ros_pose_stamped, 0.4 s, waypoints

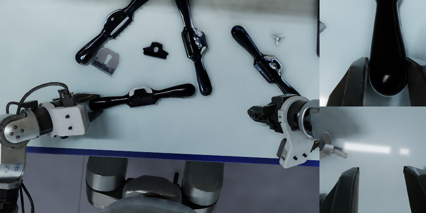R 195 -167 52, -19 30 -93, -25 91 34, 30. L 141 142 14, 23 -71 -67, -95 -32 1, 26. Camera 313 54 704, -22 -5 -97, 18 -98 1
right_pose: {position: {x: 0.1948, y: -0.1666, z: 0.0520}, orientation: {x: 0.139, y: -0.973, z: -0.166, w: 0.073}}
right_gripper: {position: 0.0304}
left_pose: {position: {x: 0.1406, y: 0.1421, z: 0.0136}, orientation: {x: 0.743, y: -0.530, z: 0.328, w: 0.244}}
left_gripper: {position: 0.0258}

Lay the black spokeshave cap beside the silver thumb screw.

right_pose: {position: {x: 0.1845, y: -0.0017, z: 0.0591}, orientation: {x: 0.153, y: -0.986, z: -0.059, w: -0.023}}
right_gripper: {position: 0.0312}
left_gripper: {position: 0.0000}
